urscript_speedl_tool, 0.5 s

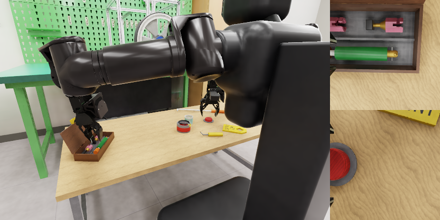R 285 398 1038, 0 100 0, -100 0 7, 80. L -308 368 680, 18 98 8, 98 -17 -4, 28. Camera 120, 0 33 94, 100 0 0

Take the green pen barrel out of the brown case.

speedl(in_tool([0.000, 0.000, 0.000, 0.00, 0.00, 0.00]), a=5) # right
rq_move(74) # right
speedl(in_tool([0.006, -0.004, 0.070, 0.00, 0.00, 0.00]), a=5) # left
rq_move(194) # left
